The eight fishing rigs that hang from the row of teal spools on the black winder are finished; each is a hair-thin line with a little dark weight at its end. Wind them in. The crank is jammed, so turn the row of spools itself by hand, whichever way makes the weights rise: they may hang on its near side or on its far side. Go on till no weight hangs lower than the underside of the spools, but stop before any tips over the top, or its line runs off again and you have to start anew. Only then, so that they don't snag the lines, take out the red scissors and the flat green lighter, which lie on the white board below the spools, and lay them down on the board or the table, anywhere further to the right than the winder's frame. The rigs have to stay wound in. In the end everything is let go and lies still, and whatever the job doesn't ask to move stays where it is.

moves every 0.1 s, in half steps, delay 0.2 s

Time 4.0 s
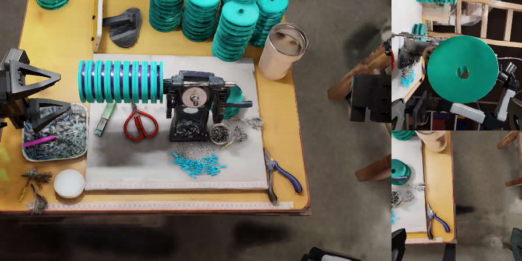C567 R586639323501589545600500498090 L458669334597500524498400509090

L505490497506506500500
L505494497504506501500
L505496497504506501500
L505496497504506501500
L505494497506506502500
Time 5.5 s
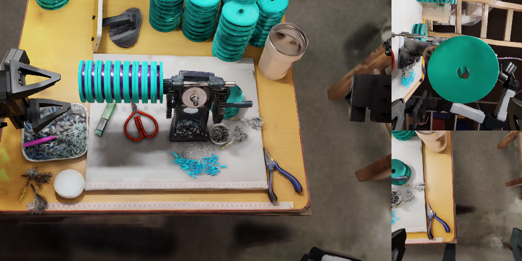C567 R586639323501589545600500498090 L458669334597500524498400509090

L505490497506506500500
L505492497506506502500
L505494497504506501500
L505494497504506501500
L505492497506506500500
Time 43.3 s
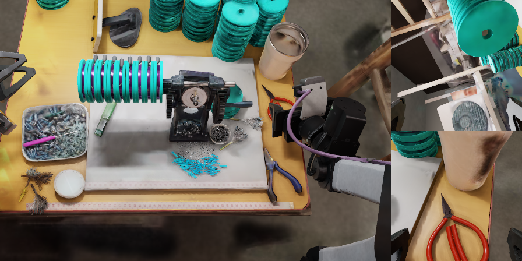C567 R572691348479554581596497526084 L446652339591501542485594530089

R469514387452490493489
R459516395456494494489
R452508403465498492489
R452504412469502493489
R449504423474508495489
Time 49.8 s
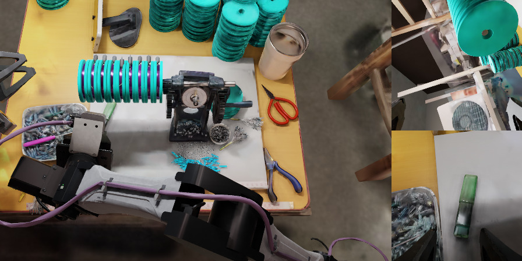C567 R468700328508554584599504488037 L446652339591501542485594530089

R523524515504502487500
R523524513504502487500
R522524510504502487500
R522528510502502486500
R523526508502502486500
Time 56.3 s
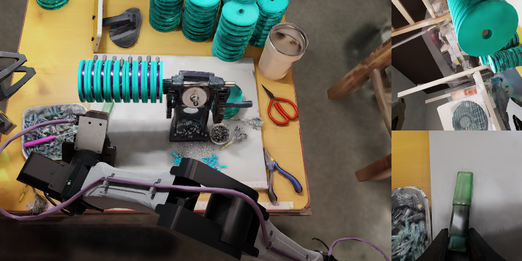C567 R469705330509553584599502488017 L446652339591501542485594530089

R567408438497490495500
R577418449495486496500
R579438456493484496500
R581456465489480495500
R578464468489478495500
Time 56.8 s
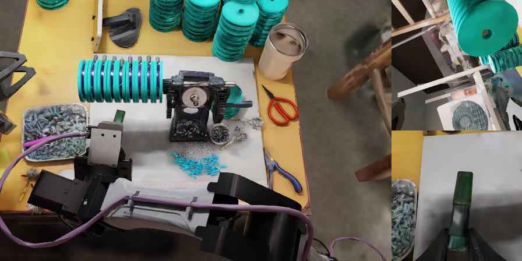C567 R481692318504556582600500495017 L446652339591501542485594530089

R580470468488474497500
R551474481492482498500
R552480486492480498500
R560486492491478495500
R589492488488474492500
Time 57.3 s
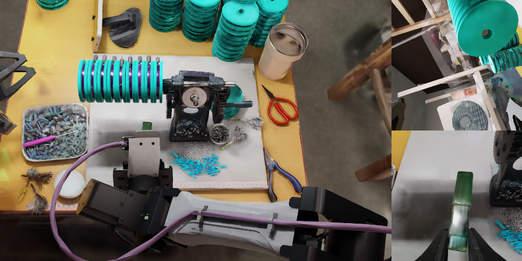C567 R493687312493562578600500508017 L446652339591501542485594530089

R565486491491480495500
R557486491492476498500
R561492488491474495500
R583498484490470493500
R563492491493476494500
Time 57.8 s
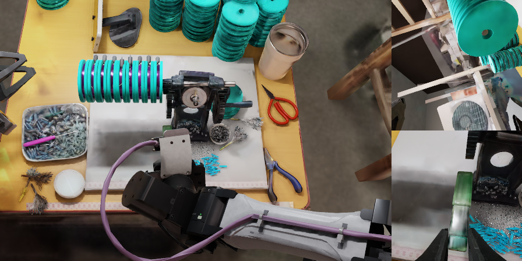C567 R509687310485568572598500521016 L446652339591501542485594530089

R558494493495472495500
R564500495494470492500
R583504492494466492500
R560500492496470493500
R555504489496466491500
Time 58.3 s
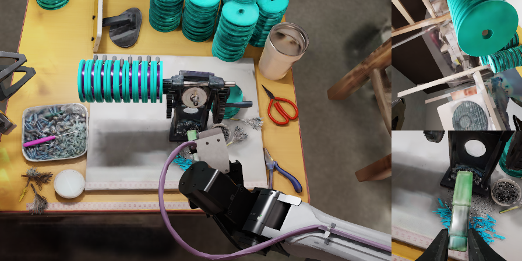C567 R524686310476571567595501532016 L446652339591501542485594530089

R561512488495462488500
R584514490493460490500
R560510486494464490500
R549512481494458490500
R548520476492452492500
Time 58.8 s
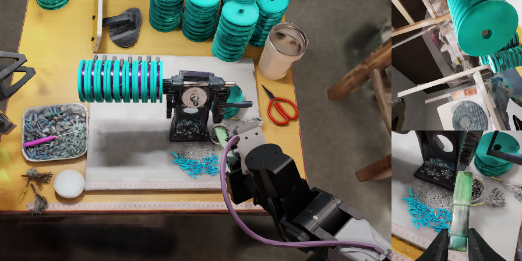C567 R541684313471571564591500542016 L446652339591501542485594530089

R573520483491454493500
R546514478495458496500
R531518480499450502500
R529518487504448507500
R551520502507454510500
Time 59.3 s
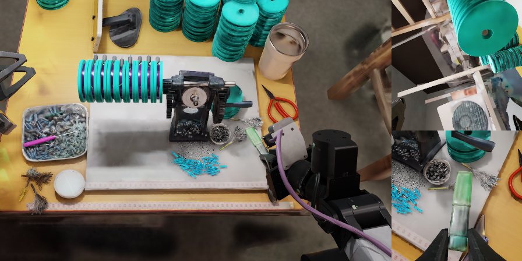C567 R553686313463573557583498556016 L446652339591501542485594530089

R545526509513452514500
R534516520522450519500
R534506535533454524500
R519488535534462518500
R522492539537466517500
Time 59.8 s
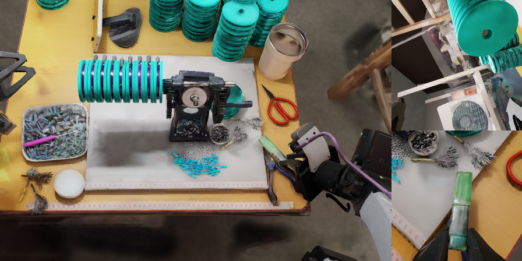C567 R568696316449571548573508567016 L446652339591501542485594530089

R521498537534470518500
R526508534528476520500
R517514528524482517500
R502510521521484512500
R498510516516486511500
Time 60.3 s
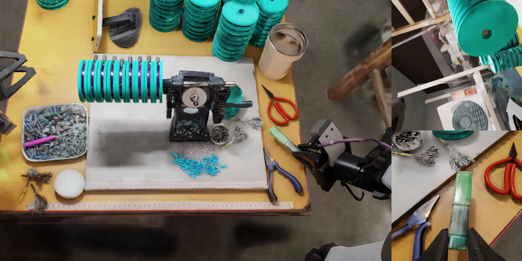C567 R576701323438560550564503577016 L446652339591501542485594530089

R495502511512492510500
R493500509509494511500
R490500506506496510500
R489506501503498511500
R489506501501498511500
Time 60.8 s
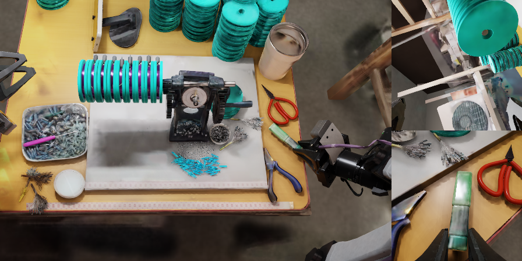C567 R577705326435556551560498580016 L446652339591501542485594530089

R490504499501498511500
R487506496499498512500
R487506496499500512500
R485504494497500512500
R486502492495500511500
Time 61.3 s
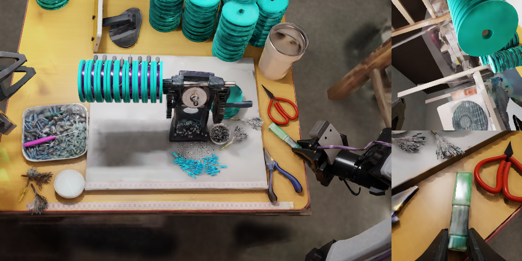C567 R577707328435555552560495580016 L446652339591501542485594530089

R483500487492500512500
R482500484492498512500
R482500484492498512500
R482500484492498512500
R482500484492498512500
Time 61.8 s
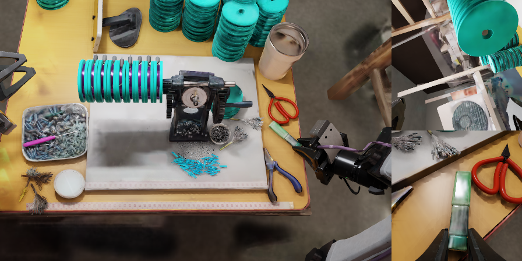C567 R578708329435554553560494580016 L446652339591501542485594530089

R482500484490498512500
R482500484490498512500
R483500485490500512500
R485500485492500512500
R485500485493500510500
R485500485493500510500
R487500486493500510500
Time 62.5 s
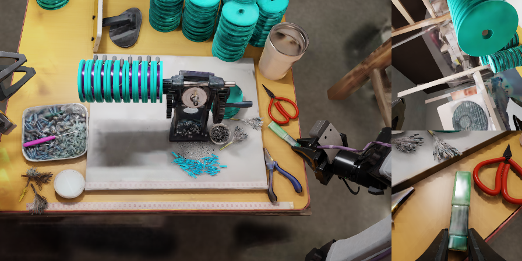C567 R577708328434554553560495580016 L446652339591501542485594530089

R485500485493500510500
R485500485493500510500
R487500486493500510500
R487500486493500510500
R485500485493500510500
R487500486491500510500
R487500486491500510528
R487500486493500510528
R487500486493500510518
R487500486493500509500
R487498488493500509500
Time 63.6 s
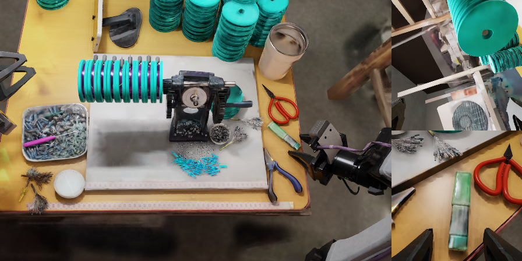C567 R577708328434554553560495580043 L446652339591501542485594530089

R487498488493500509500
R489490488493500509500
R489480488493500509500
R491458489493500509508
R492434492493500509508
R497408495496500507524
R500398494496500507521
R500400485493500509529
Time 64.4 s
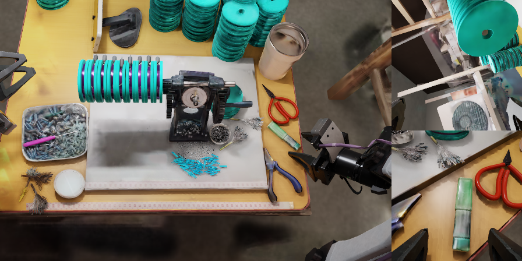C567 R577701329434554552560495580060 L446652339591501542485594530089

R500406479491500510519
R501418475488500511510
R499424475490498512500
R494440476491498510500
R490452476493498510500
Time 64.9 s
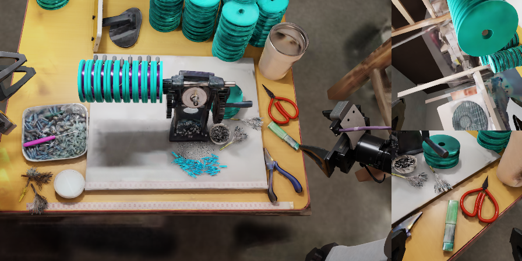C567 R580685329434554553560495580089 L446652339591501542485594530089

R489466480495498509500
R490474485496500507500
R493478490498500508500
R494478492498500506500
R494478492
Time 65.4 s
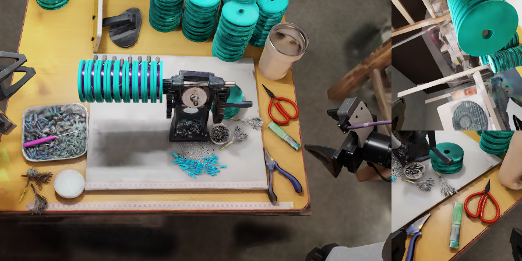C567 R580682327433554550559499581089 L446652339591501542485594530089

R495478495
R495480495
R495480495
R495480495
R495480495
R495480495
R495480495
R495482495
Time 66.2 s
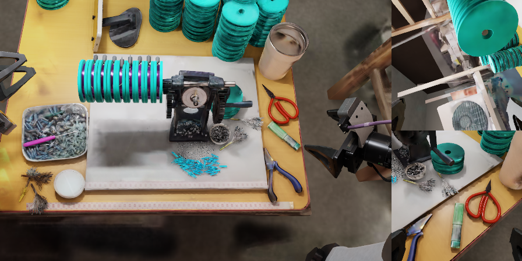C567 R580681327432554550559500581089 L446652339591501542485594530089

R497486497
R497492497
R498496499
hold
hold
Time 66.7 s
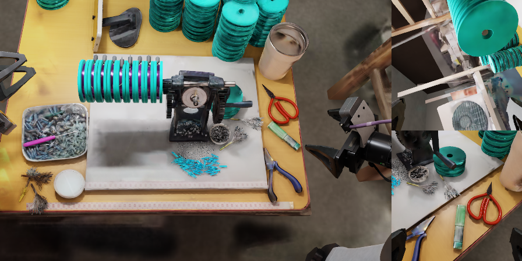C567 R579680326432554550559500581089 L446652339591501542485594530089

hold
hold
hold
hold
hold
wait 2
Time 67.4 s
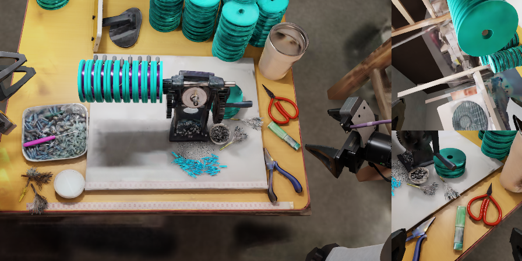C567 R579679327431553550559500581089 L446652339591501542485594530089

hold
hold
hold
hold
hold
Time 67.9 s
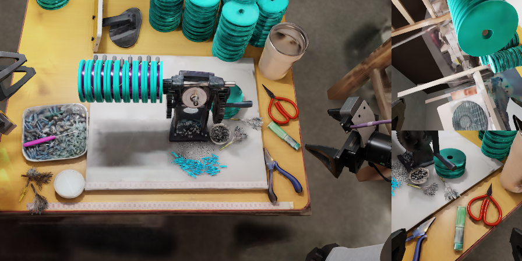C567 R579679327431553550559500581089 L446652339591501542485594530089

hold
hold
hold
hold
hold
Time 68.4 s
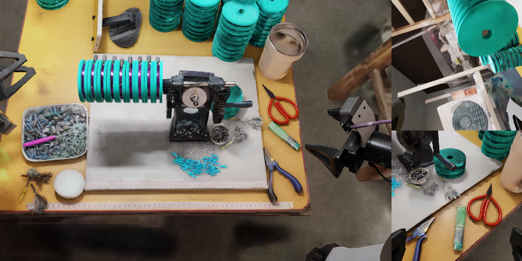C567 R579679327431553550559500581089 L446652339591501542485594530089

done
